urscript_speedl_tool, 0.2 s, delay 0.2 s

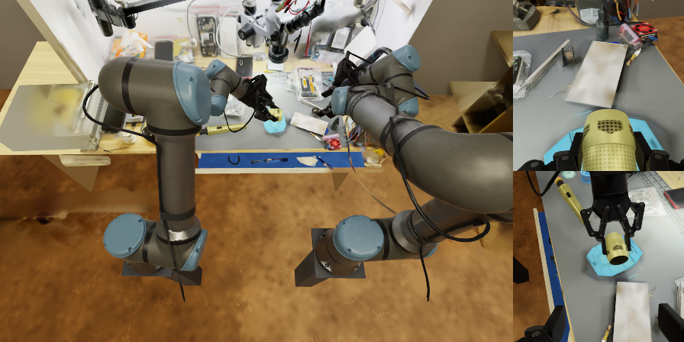R 233 762 656, -59 79 18, 29 0 96, 87. L 87 905 730, 75 65 -11, -15 0 -99, 50. Camera 949, 1 89 46, 100 -1 0

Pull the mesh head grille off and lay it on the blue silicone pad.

speedl(in_tool([0.000, 0.000, 0.000, 0.00, 0.00, 0.00]), a=5) # right
rq_move(1) # right
speedl(in_tool([-0.001, 0.001, -0.003, 0.00, 0.00, 0.00]), a=5) # left
rq_move(0) # left
